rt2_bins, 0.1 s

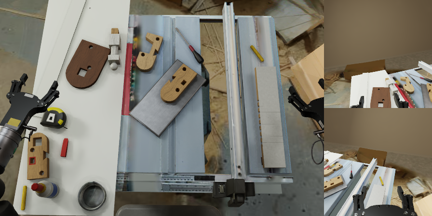R 470 -319 205, 92 26 -28, 27 -96 -1, 70. L 468 330 223, 94 -24 -25, -25 -97 -2, 70. Camera 172 32 909, 33 0 -95, 1 -100 0

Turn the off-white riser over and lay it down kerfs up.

0 127 129 126 118 126 138 0 128 128 128 128 128 128 0
